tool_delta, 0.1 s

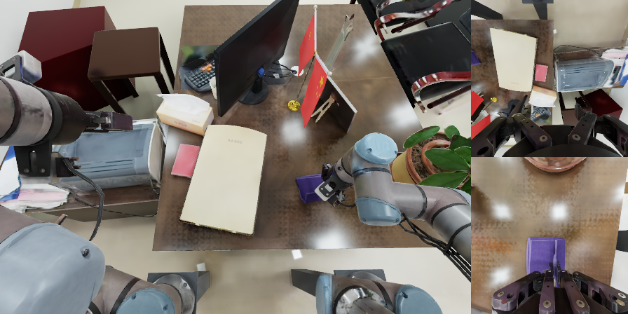R 320 722 215, 0 100 0, 15 0 -99, 9. L -260 368 241, -1 87 49, -100 0 -2, 87. Camera 804, 1 91 42, 100 -1 0

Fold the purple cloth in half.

R499441519500500500491
